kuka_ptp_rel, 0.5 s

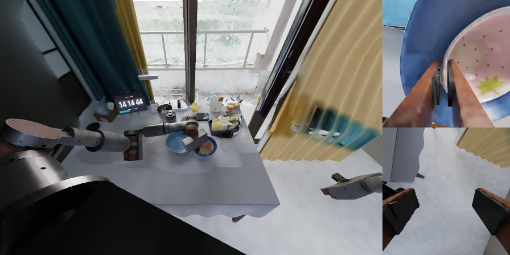R joints -78 53 104 -120 40 116 -20, 584 -453 167, 30 0 -95, 60 -77 19, 72. L joints -122 -79 144 -93 -29 95 -123, 605 196 73, 11 -7 -99, 82 -56 13, 7. Torso joints 542. Base. Head 23 45. Camera 144 29 766, 65 29 -71, 39 -92 -1

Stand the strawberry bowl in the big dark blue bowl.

L: PTP_REL {A1 -0.09, A2 -0.12, A3 0.03, A4 -0.29, A5 -0.12, A6 0.50, A7 0.05}
L: GRIP(21.8)
